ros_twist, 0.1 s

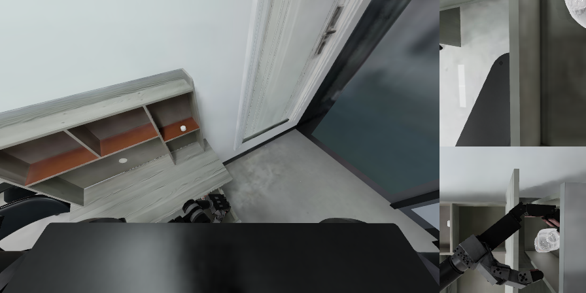R 201 -168 329, 85 -39 -36, 18 85 -49, 105, tips -33 87 166, 37 199 218, 34 227 195, 34 245 163. L 284 43 278, -69 -42 -59, -61 -10 79, 91, tips -27 -96 160, 8 -191 195, 3 -216 170, 1 -233 139. Base. Camera 113 0 1264, 61 1 -79, 0 -100 -1

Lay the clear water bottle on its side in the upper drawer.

right_twist: {linear: {x: 0.007, y: 0.004, z: 0.001}, angular: {x: 0.00, y: 0.00, z: 0.00}}
right_gripper: {position: 0.105}
right_thumb: {thumb_x: 0.000, thumb_y: 0.000, thumb_z: 0.000}
right_index: {index_x: 0.000, index_y: 0.000, index_z: 0.000}
right_middle: {middle_x: 0.000, middle_y: 0.000, middle_z: 0.000}
right_ring: {ring_x: 0.000, ring_y: 0.000, ring_z: 0.000}
left_twist: {linear: {x: 0.000, y: 0.000, z: 0.019}, angular: {x: 0.00, y: 0.00, z: 0.00}}
left_gripper: {position: 0.091}
left_thumb: {thumb_x: 0.000, thumb_y: 0.000, thumb_z: 0.000}
left_index: {index_x: 0.000, index_y: 0.000, index_z: 0.000}
left_middle: {middle_x: 0.000, middle_y: 0.000, middle_z: 0.000}
left_ring: {ring_x: 0.000, ring_y: 0.000, ring_z: 0.000}
cmd_vel: {linear: {x: 0.000, y: 0.000}, angular: {z: 0.00}}
